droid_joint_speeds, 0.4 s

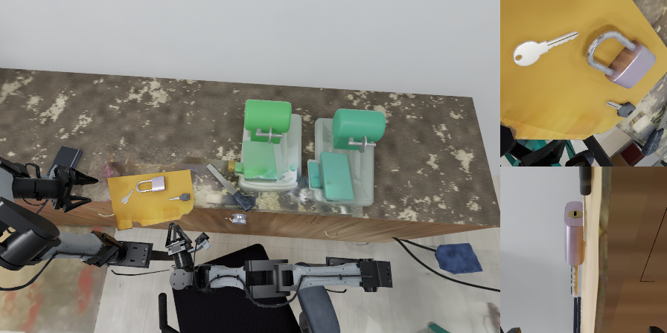R joints 96 172 123 47 72 90, 97 226 11, 91 41 -1, 0 -4 -100, 50. L joints 52 89 62 -88 33 4, 179 477 139, 21 -61 -76, 75 -39 53, 70. Camera 5 -41 950, 34 2 -94, 7 -100 0

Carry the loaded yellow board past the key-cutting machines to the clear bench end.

[0.00, 0.00, 0.01, 0.00, 0.00, 0.00, 0.49, 0.00, 0.01, 0.00, 0.00, 0.00, 0.00, 0.28]
